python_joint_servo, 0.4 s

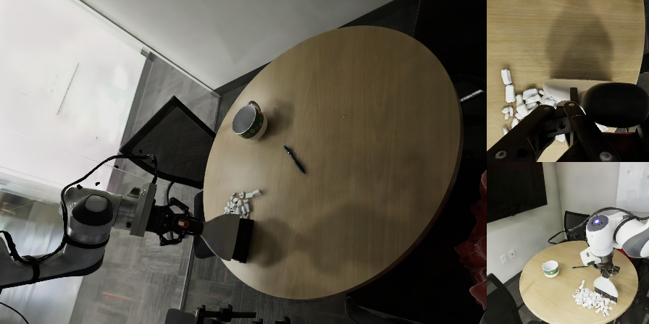R joints 16 16 4 -139 -35 140 -37, 433 105 208, 0 -37 -93, -100 6 -2, 39. Camera 282 -629 757, 38 67 -64, 12 -72 -68
arm.servo_j([0.287, 0.271, 0.075, -2.424, -0.604, 2.445, -0.645])
arm.gripper.move(0.039)

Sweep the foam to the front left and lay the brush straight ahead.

arm.servo_j([0.282, 0.134, 0.099, -2.449, -0.524, 2.343, -0.730])
arm.gripper.move(0.000)
